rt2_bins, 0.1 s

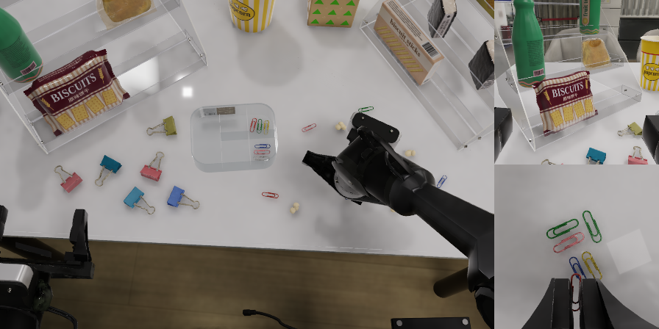R 286 -150 43, 18 -9 -98, -45 -90 0, 4. L 180 289 178, 100 -1 -3, -1 -100 -6, 90. Camera 7 6 850, 36 1 -93, 4 -100 0

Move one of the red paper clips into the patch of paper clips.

0 124 125 127 128 127 139 252 128 128 128 128 128 128 0
